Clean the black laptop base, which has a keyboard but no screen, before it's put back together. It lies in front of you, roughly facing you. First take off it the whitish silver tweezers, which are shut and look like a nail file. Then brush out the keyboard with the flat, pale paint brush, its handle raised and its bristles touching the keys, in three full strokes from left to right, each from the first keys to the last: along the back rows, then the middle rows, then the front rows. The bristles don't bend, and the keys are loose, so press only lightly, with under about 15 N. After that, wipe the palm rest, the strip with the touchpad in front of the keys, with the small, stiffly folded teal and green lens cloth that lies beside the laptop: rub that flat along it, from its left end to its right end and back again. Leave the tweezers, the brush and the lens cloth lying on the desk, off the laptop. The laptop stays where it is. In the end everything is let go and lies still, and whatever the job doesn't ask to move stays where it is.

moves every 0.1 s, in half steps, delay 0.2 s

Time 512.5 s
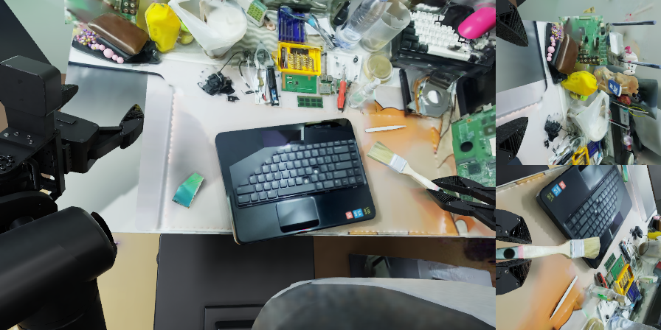C574 R634657278440567543558500582019e683541208 L467634308522559577597498474093e476622190

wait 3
R473494510497490494500
R446488517492480489500
R437476525497478492500
R437476527499478490500
R434482523496476488500
R423474528496474488500
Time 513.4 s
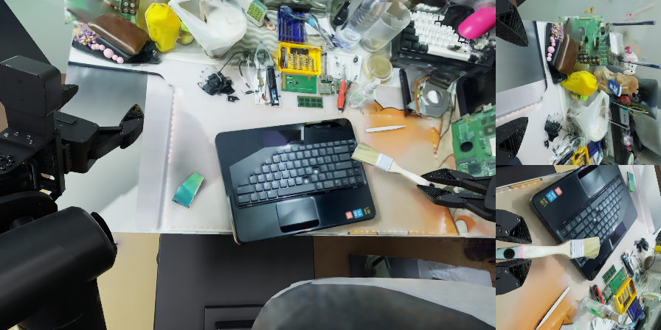C574 R625656280442575531547501588019e683541209 L467634308522559577597498474093e476622190

R427476530496474488500
R423474530498472488500
R425474530500474488500
R423474530500474488500
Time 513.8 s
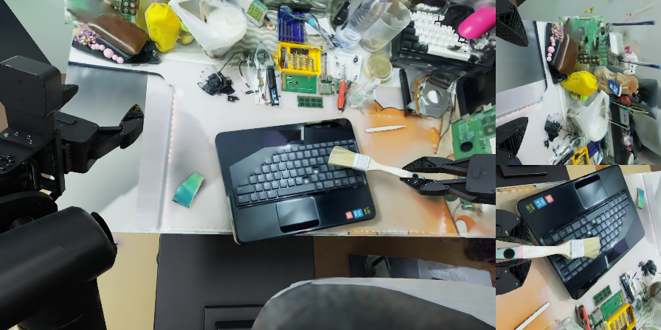C574 R613653284444581518533502594019e683547214 L467634308522559577597498474093e476622190

R425476530500474488500
R424474532502474488500
R425474530502474488500
R423474528502474488500
